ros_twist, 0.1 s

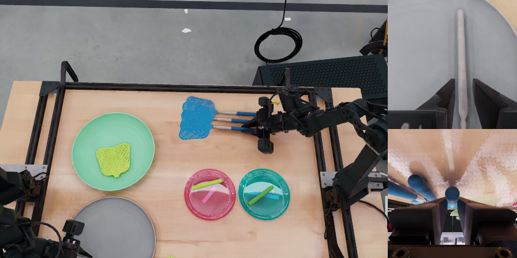R 220 -194 20, 5 80 -59, -100 7 1, 12. L -186 258 43, -15 -64 -75, -97 23 -1, 17. Camera -189 -28 1021, 37 0 -93, 2 -100 1

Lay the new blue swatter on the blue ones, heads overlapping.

right_twist: {linear: {x: -0.001, y: 0.001, z: -0.012}, angular: {x: 0.00, y: 0.00, z: 0.00}}
right_gripper: {position: 0.000}
left_twist: {linear: {x: 0.000, y: 0.000, z: 0.000}, angular: {x: 0.00, y: 0.00, z: 0.00}}
left_gripper: {position: 0.017}
